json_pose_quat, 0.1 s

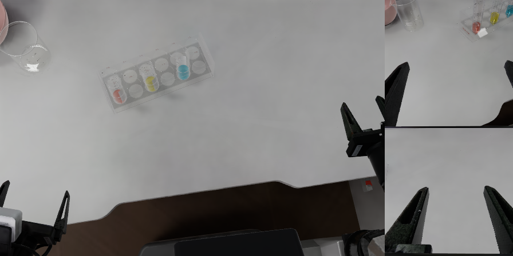R 254 -299 185, 95 6 -30, 5 -100 -2, 58. L 179 284 182, 92 -28 -28, -30 -95 -5, 95. Camera 57 34 937, 25 -4 -97, -14 -99 0
{"right": {"position": [0.254, -0.299, 0.185], "rotation": [0.025, -0.807, -0.015, -0.590], "gripper": 0.058}, "left": {"position": [0.179, 0.284, 0.182], "rotation": [0.073, 0.787, -0.136, 0.597], "gripper": 0.095}}

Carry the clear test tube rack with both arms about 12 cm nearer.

{"right": {"position": [0.273, -0.286, 0.178], "rotation": [0.029, -0.816, -0.021, -0.577], "gripper": 0.048}, "left": {"position": [0.197, 0.277, 0.180], "rotation": [0.085, 0.798, -0.159, 0.576]}}
